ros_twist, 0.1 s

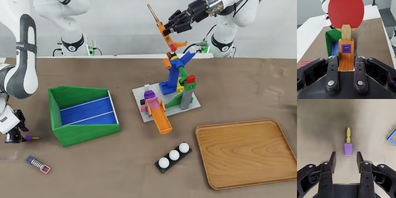R 591 -521 28, -4 6 -100, 100 5 -3, 42. L 309 49 326, 27 -86 -43, -95 -17 -25, 31. Camera 1030 -45 896, -58 3 -82, 2 100 2

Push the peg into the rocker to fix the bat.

right_twist: {linear: {x: -0.003, y: 0.000, z: -0.023}, angular: {x: 0.03, y: 0.00, z: 0.01}}
right_gripper: {position: 0.041}
left_twist: {linear: {x: 0.000, y: 0.000, z: 0.000}, angular: {x: 0.00, y: 0.00, z: 0.00}}
left_gripper: {position: 0.000}
